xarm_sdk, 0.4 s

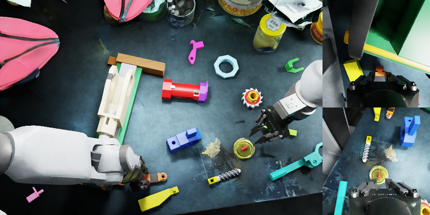R 327 -281 60, -12 42 -90, 96 27 0, 21. L 298 23 18, -3 -26 -96, 99 -12 0, 23. Camera 91 33 1278, 30 -7 -95, -23 -97 0
right.set_servo_cartesian([327.1, -280.9, 59.9, 179.9, -25.7, 105.8])
right.set_gripper_position(174)
left.set_servo_cartesian([298.1, 22.9, 18.1, 179.8, 15.4, 83.2])
left.set_gripper_position(191)

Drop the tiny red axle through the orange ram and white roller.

right.set_servo_cartesian([328.7, -286.8, 50.0, 180.0, -24.9, 106.2])
right.set_gripper_position(165)
left.set_servo_cartesian([298.1, 23.0, 18.1, 179.8, 15.4, 83.2])
left.set_gripper_position(0)
